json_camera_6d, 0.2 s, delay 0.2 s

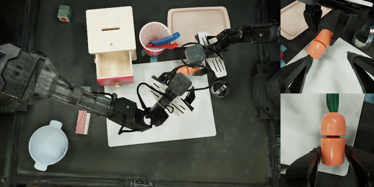R 176 -86 856, -45 33 83, -35 -92 18, 38. L 132 -36 790, 57 -52 64, 74 66 -13, 61. Camera 864, 0 -20 -98
{"right": {"position": [0.176, -0.086, 0.856], "rotation": [-0.823, 0.208, -0.528, -0.345, -0.922, 0.176], "gripper": 0.038}, "left": {"position": [0.132, -0.036, 0.790], "rotation": [0.351, -0.552, -0.756, 0.744, 0.655, -0.133], "gripper": 0.061}}

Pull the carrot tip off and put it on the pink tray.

{"right": {"position": [0.187, -0.091, 0.867], "rotation": [-0.700, 0.421, -0.577, -0.605, -0.778, 0.167], "gripper": 0.000}, "left": {"position": [0.147, -0.052, 0.809], "rotation": [0.357, -0.548, -0.756, 0.749, 0.652, -0.119], "gripper": 0.061}}
